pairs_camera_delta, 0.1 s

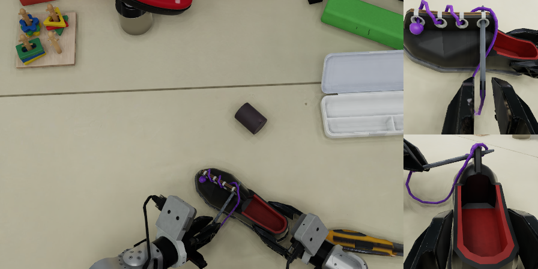R 115 148 902, -80 -47 38, 59 -75 29, 49. L 18 156 877, 70 -30 65, 71 39 -58, 16. Camera 930, 0 -36 -93

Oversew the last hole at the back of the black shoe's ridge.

R: position x=+0 y=+0 z=+0 grip=-42 | L: position x=-1 y=+1 z=+0 rotation rx=+0.3 ry=-0.1 rz=+0.3 grip=-2
